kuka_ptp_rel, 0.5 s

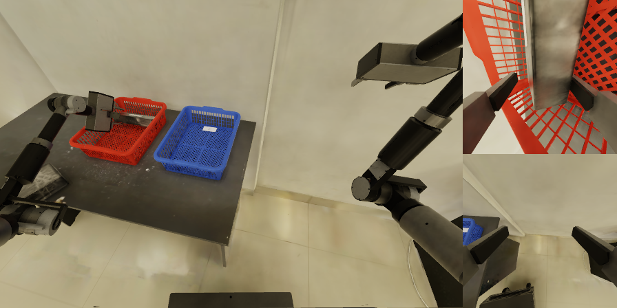R joints 157 -93 -79 -104 -18 127 -13, 657 -392 1084, 66 -12 -74, -18 -98 0, 82. L joints -131 -73 103 -63 -29 56 101, 903 514 784, 70 -16 -70, -68 16 -72, 59. Torso joints 437. Base. Camera 145 1 1369, 67 0 -75, -1 -100 0

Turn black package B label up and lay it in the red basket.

R: GRIP(82.0)
L: PTP_REL {A1 -4.23, A2 0.50, A3 2.85, A4 3.32, A5 0.24, A6 10.58, A7 -2.11}
L: GRIP(58.6)
